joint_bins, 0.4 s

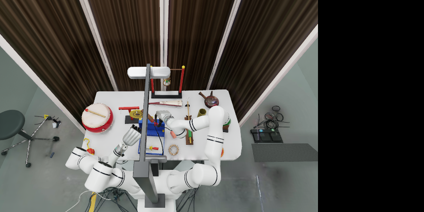R joints 90 -62 27 -119 40 54 -54, 365 4 247, -28 56 -78, 96 21 -20, 21, tips -9 96 114, -26 115 144, -23 74 84, -38 78 71, -54 82 61. L joints -27 -97 0 -84 120 97 57, 316 90 286, 76 -49 -42, 6 -60 80, 38, tips -5 91 121, 11 122 149, 15 79 82, 32 81 74, 49 84 68. Camera -158 -37 1309, 53 2 -85, 1 -100 -2

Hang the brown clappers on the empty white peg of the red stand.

147 145 145 138 210 124 129 0 128 128 128 128 128 128 128 128 128 128 128 128 128 128 128 128 128 128 128 128 128 128 88 128 128 128 128 128 128 128 128 128 128 128 128 128 128 128
